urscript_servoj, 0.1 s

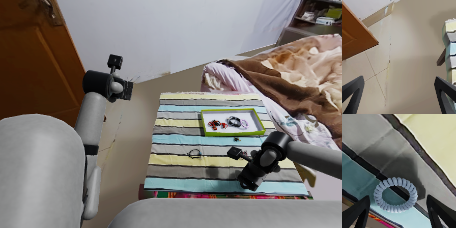R joints -17 62 -52 -116 38 65 -2, 334 -242 18, 1 0 -100, 71 -71 1, 70. L joints -3 19 4 -127 9 75 0, 596 274 244, 75 12 -65, -2 -98 -21, 89. Torso joints 445. Base. Camera 66 59 659, 69 0 -72, 1 -100 1
servoj([-0.3021, 1.0773, -0.9009, -2.0186, 0.6605, 1.1367, -0.0265]) # right
rq_move(58) # right
servoj([-0.0455, 0.3336, 0.0678, -2.2184, 0.1556, 1.3155, 0.0080]) # left
rq_move(3) # left
set_torso([0.445])
set_base([0.000, 0.000, 0.0000])

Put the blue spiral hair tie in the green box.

servoj([-0.3003, 1.0677, -0.9015, -2.0093, 0.6576, 1.1362, -0.0306]) # right
rq_move(181) # right
set_base([0.000, 0.000, 0.0002])
